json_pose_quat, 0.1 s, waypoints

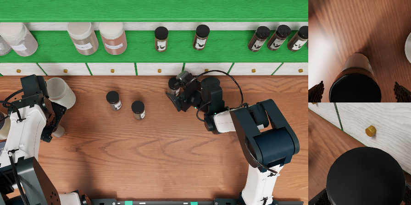R 414 -40 49, 61 66 -45, 73 -68 -1, 71. L 266 374 86, 10 25 -96, 94 -35 1, 72. Camera 31 32 906, 36 0 -93, 0 -100 0
{"right": {"position": [0.414, -0.040, 0.049], "rotation": [0.212, -0.780, -0.338, -0.481], "gripper": 0.071}, "left": {"position": [0.266, 0.374, 0.086], "rotation": [0.074, -0.814, -0.564, -0.113], "gripper": 0.072}}

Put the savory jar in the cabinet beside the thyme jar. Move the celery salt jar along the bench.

{"right": {"position": [0.417, -0.040, 0.048], "rotation": [0.211, -0.780, -0.339, -0.482], "gripper": 0.072}, "left": {"position": [0.263, 0.372, 0.075], "rotation": [0.079, -0.817, -0.564, -0.093]}}
